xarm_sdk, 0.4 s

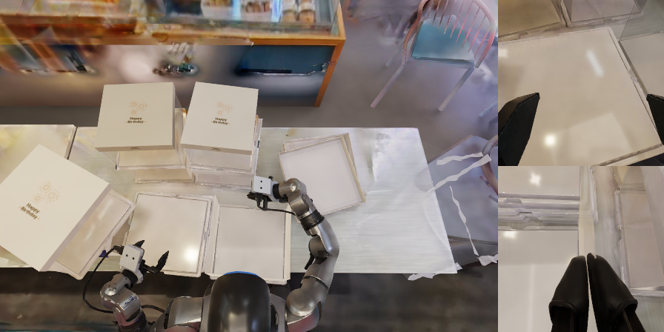R 337 -13 168, 4 80 -60, 100 -5 0, 2. L 165 274 191, 76 -34 -56, -36 -93 7, 82. Camera 59 -10 1056, 40 0 -92, 0 -100 0
right.set_servo_cartesian([336.6, -12.7, 167.8, 179.8, -53.1, 87.3])
right.set_gripper_position(25)
left.set_servo_cartesian([164.7, 273.7, 191.4, 173.2, -55.6, -15.8])
left.set_gripper_position(850)

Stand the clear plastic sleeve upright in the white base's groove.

right.set_servo_cartesian([336.4, -11.6, 168.7, 176.6, -54.9, 89.0])
right.set_gripper_position(0)
